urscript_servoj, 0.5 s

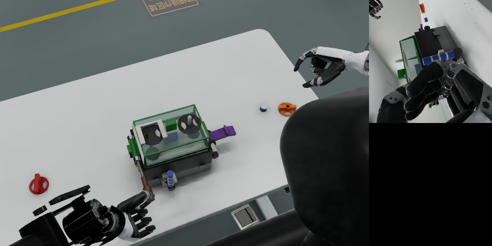R joints 35 -70 41 71 -60 29 18, 438 -354 242, 16 95 -27, 99 -16 -1, 48, tips -68 107 188, -74 177 204, -73 119 151, -92 124 140, -112 129 130. L joints -65 44 10 -103 -47 30 15, 335 108 109, 58 -79 -22, 4 29 -96, 19, tips 49 117 185, 52 173 195, 53 126 143, 74 131 135, 94 134 126. Camera -26 173 968, 51 -22 -83, -39 -92 0
servoj([0.6147, -1.2268, 0.7097, 1.2317, -1.0559, 0.5018, 0.3116]) # right
rq_move(121) # right
set_thumb([-0.068, 0.107, 0.188]) # right
set_index([-0.074, 0.177, 0.204]) # right
set_middle([-0.073, 0.119, 0.151]) # right
set_ring([-0.092, 0.124, 0.140]) # right
set_little([-0.112, 0.129, 0.130]) # right
servoj([-1.1294, 0.7726, 0.1725, -1.8017, -0.8251, 0.5292, 0.2594]) # left
rq_move(201) # left
set_thumb([0.049, 0.117, 0.185]) # left
set_index([0.052, 0.173, 0.195]) # left
set_middle([0.053, 0.126, 0.143]) # left
set_ring([0.074, 0.131, 0.135]) # left
set_little([0.094, 0.134, 0.126]) # left

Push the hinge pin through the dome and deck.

rq_move(109) # right
set_thumb([-0.068, 0.108, 0.188]) # right
servoj([-1.1356, 0.7634, 0.1722, -1.7821, -0.8245, 0.5239, 0.2691]) # left
rq_move(255) # left
set_thumb([0.049, 0.116, 0.185]) # left
